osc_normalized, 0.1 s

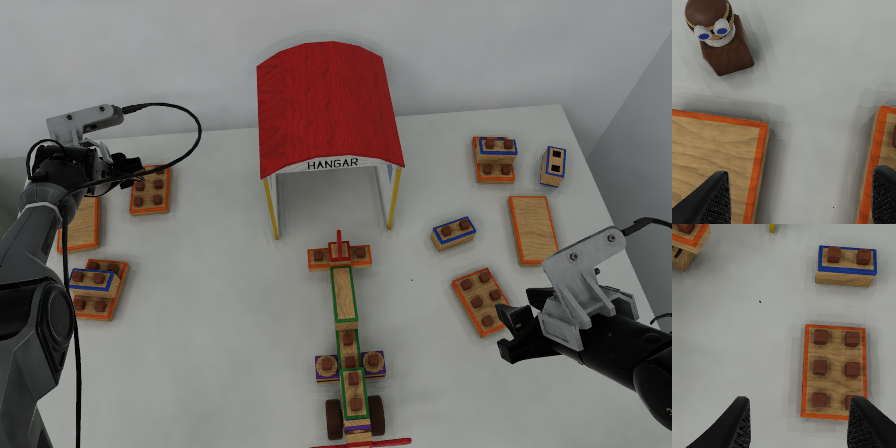R 235 -206 187, 61 21 -77, 33 -94 0, 42. L 568 360 65, 52 19 -83, 28 -96 -4, 59. Camera 31 36 772, 50 -6 -86, -11 -99 0

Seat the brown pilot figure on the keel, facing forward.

[0.000, 0.000, 0.000, 0.000, 0.000, 0.000, 0.08, 0.017, 0.027, -0.023, -0.003, -0.006, 0.021, -0.28]
